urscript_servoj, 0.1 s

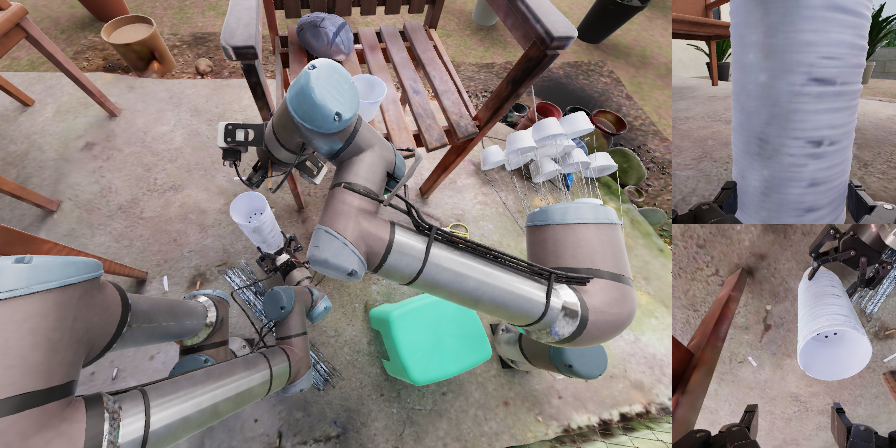R joints -20 -131 -36 -68 85 8, 451 304 420, 28 52 -81, -88 48 0, 61. L joints 8 -87 141 -85 -31 28, 382 352 115, 79 55 -28, 57 -82 0, 88. Camera 136 154 844, 38 -4 -93, -5 -100 3
servoj([-0.3450, -2.2820, -0.6313, -1.1832, 1.4858, 0.1368]) # right
rq_move(77) # right
servoj([0.1364, -1.5220, 2.4682, -1.4866, -0.5407, 0.4865]) # left
rq_move(0) # left

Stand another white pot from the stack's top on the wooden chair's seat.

servoj([-0.2900, -2.3821, -0.6416, -1.0744, 1.4775, 0.1485]) # right
rq_move(78) # right
